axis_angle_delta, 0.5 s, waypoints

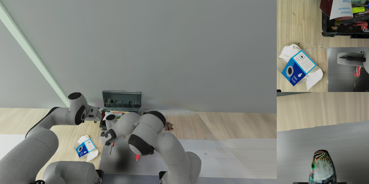R 301 158 127, -20 1 -98, -10 -99 1, 23. L 322 306 400, -3 0 -100, 0 -100 0, 78. Camera -94 -54 1204, 66 1 -75, 2 -100 1

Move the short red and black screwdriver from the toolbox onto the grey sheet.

right position: -1.0 2.4 -6.6; rotation: 0.47 0.53 0.70 1.0; gripper: 2.0
